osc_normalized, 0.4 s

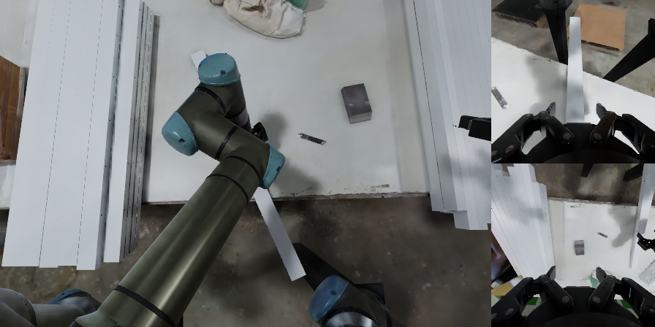R 478 -404 353, 47 1 -88, -5 100 -1, 87. L 474 22 55, -39 -16 -91, -38 92 0, 88. Camera 354 37 758, 14 -2 -99, -3 -100 2

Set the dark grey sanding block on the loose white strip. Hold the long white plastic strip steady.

[0.608, 0.012, -0.809, 0.006, 0.042, 0.101, -0.99, 0.000, 0.000, 0.000, 0.000, 0.000, 0.000, -1.00]
